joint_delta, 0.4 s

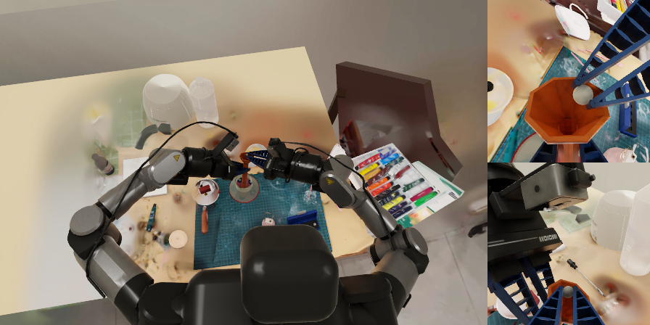R joints -35 -45 24 -108 97 -43 59, 455 9 248, 39 85 -35, 91 -42 0, 8. L joints -62 60 -58 -90 -57 -43 -59, 438 26 189, 15 -81 -57, -80 -44 40, 16. Camera 19 37 1217, 39 -1 -92, -3 -100 -1

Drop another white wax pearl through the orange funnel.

R500504502503502504494515 L500500500500500500500484
